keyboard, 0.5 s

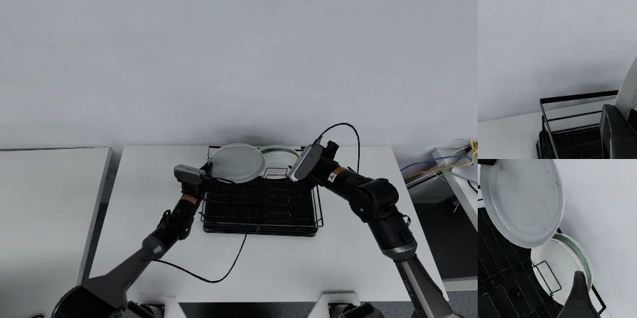R 169 551 316, -37 61 70, 52 -49 70, 51. L -82 679 360, 32 22 92, 95 -8 -31, 4. Camera 909, 1 87 50, 100 -2 0

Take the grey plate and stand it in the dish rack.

R> a21 f4 w12 k1 q4 l2 x6 L> d25 f1 w4 i4 e3 j1 x4
